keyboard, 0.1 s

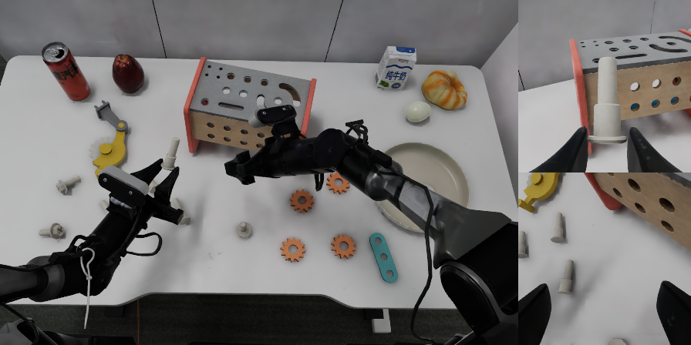R -3 699 337, -62 74 28, 75 45 48, 72. L -146 680 310, 42 25 87, 90 1 -44, 25. Camera 851, 2 91 41, 100 -3 0

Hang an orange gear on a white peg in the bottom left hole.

R> d11 f7 s2 i1 e1 l2 L> x25
